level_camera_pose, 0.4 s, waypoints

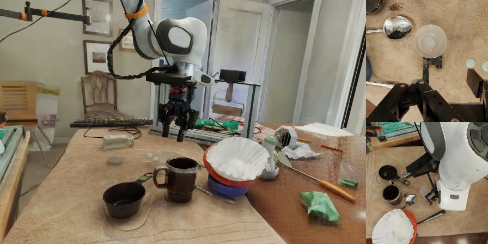R -17 204 676, -12 98 -17, -79 1 61, 56. Camera 295, 2 22 97, 100 -7 0
R496551419488598483421501561056

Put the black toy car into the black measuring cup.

R500557418487597482418500558056
